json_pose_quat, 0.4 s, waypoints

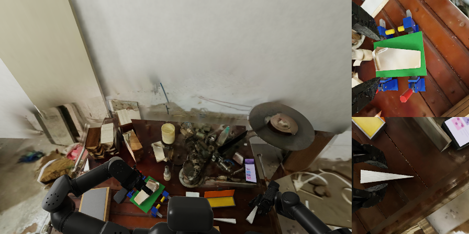R 268 -435 27, 0 1 -100, -60 -80 -1, 38. L 319 237 136, 19 -15 -97, 59 81 -1, 84. Camera -92 34 1226, 68 4 -74, 7 -100 1
{"right": {"position": [0.268, -0.435, 0.027], "rotation": [0.004, -0.948, 0.319, 0.002], "gripper": 0.038}, "left": {"position": [0.319, 0.237, 0.136], "rotation": [0.116, 0.309, 0.943, -0.041], "gripper": 0.084}}

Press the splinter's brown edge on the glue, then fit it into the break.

{"right": {"position": [0.267, -0.436, 0.016], "gripper": 0.000}}
